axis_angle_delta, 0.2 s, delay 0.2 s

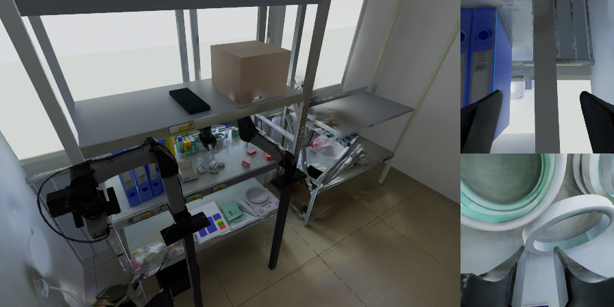R 476 -67 34, 36 -18 -92, -9 -98 16, 32. L 112 597 233, 48 2 -87, 1 100 2, 87. Camera -678 503 901, 69 -43 -58, -53 -85 0

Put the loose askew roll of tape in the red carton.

right position: 1.5 0.7 0.6; rotation: 0.40 -0.91 0.13 4.0; gripper: 3.2
left position: 0.0 0.0 0.0
